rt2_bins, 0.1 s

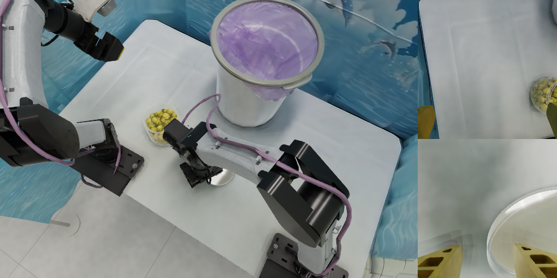R 74 36 20, -1 -3 -100, 86 -51 1, 42. L 198 386 258, 52 -10 -85, -18 -98 1, 94. Camera -99 -69 758, 35 18 -92, 49 -87 1

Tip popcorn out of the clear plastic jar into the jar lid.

0 129 128 138 135 126 133 33 128 128 128 128 128 128 0
